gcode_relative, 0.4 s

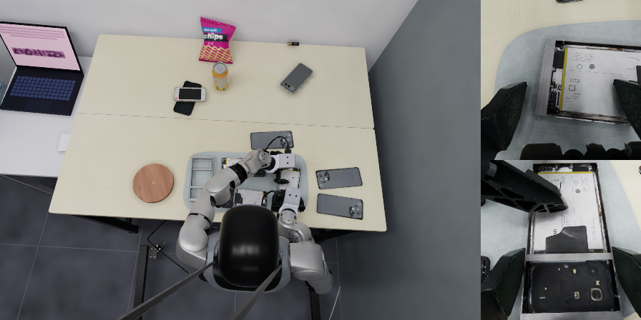R 218 -138 15, 75 -8 -65, -10 -99 1, 76. L 311 -133 21, 4 -69 -72, -100 -3 -2, 81. Camera -22 26 1009, 34 1 -94, 7 -100 1

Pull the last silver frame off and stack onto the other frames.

T1 G91 G1 X0.5 Y0.9 Z7.8 A0.0 B0.0 C0.0 S61.0
T2 G91 G1 X-0.1 Y-1.1 Z0.9 A-0.2 B0.0 C-0.2 S81.8
